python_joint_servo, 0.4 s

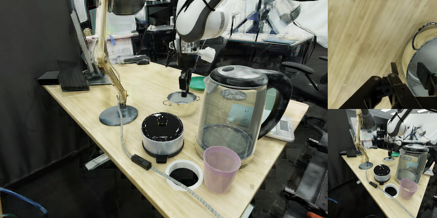R joints 5 31 -3 -107 3 137 -29, 638 25 53, 0 0 -100, -50 87 0, 36. Camera 204 530 349, 65 -58 -49, -67 -74 -2
arm.servo_j([0.087, 0.542, -0.049, -1.867, 0.060, 2.399, -0.513])
arm.gripper.move(0.036)

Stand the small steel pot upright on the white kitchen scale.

arm.servo_j([0.087, 0.546, -0.047, -1.864, 0.060, 2.400, -0.517])
arm.gripper.move(0.000)
